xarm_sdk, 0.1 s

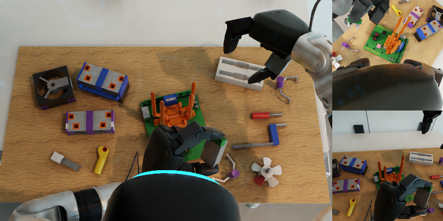R 364 -91 216, -31 52 -80, 71 68 17, 53, tips -32 51 137, -33 113 128, -56 40 57. L 220 -62 152, 21 -96 -16, 56 -2 83, 63, tips 8 47 133, 8 121 137, 43 42 57. Camera 0 0 859, 38 4 -92, 9 -100 -1
right.set_servo_cartesian([363.6, -91.5, 215.6, 168.3, -35.2, 140.4])
right.set_gripper_position(484)
right.move_thumb(-31.7, 50.7, 136.9)
right.move_index(-33.1, 112.8, 128.4)
right.move_middle(-56.3, 40.4, 56.8)
left.set_servo_cartesian([219.8, -61.6, 152.1, 101.0, 32.1, 18.1])
left.set_gripper_position(566)
left.move_thumb(8.2, 46.7, 133.5)
left.move_index(8.2, 120.7, 136.8)
left.move_middle(43.5, 42.1, 57.1)

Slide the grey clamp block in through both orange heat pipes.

right.set_servo_cartesian([348.0, -93.1, 204.8, 173.6, -46.4, 136.9])
right.set_gripper_position(544)
right.move_thumb(-31.7, 51.1, 136.9)
right.move_index(-33.1, 112.9, 128.4)
left.set_servo_cartesian([219.8, -61.6, 152.1, 101.1, 32.1, 18.1])
left.set_gripper_position(164)
left.move_index(8.2, 120.9, 136.8)
